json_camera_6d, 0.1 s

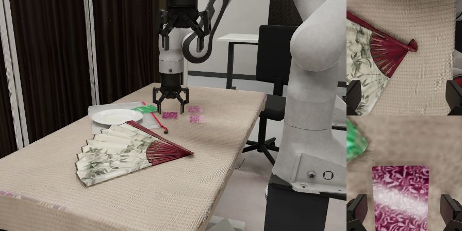R -9 -16 1371, 0 95 30, 100 0 -1, 74. L 25 -176 933, 0 95 31, 93 12 -36, 85. Camera 422, 0 -95 -31
{"right": {"position": [-0.009, -0.016, 1.371], "rotation": [0.006, -0.304, 0.953, 1.000, 0.002, -0.005], "gripper": 0.074}, "left": {"position": [0.025, -0.176, 0.933], "rotation": [0.380, -0.286, 0.880, 0.925, 0.122, -0.360], "gripper": 0.085}}

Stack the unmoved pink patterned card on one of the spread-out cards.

{"right": {"position": [-0.011, -0.015, 1.371], "rotation": [0.004, -0.304, 0.953, 1.000, -0.001, -0.005], "gripper": 0.074}, "left": {"position": [0.025, -0.176, 0.933], "rotation": [0.380, -0.286, 0.880, 0.925, 0.122, -0.360], "gripper": 0.085}}
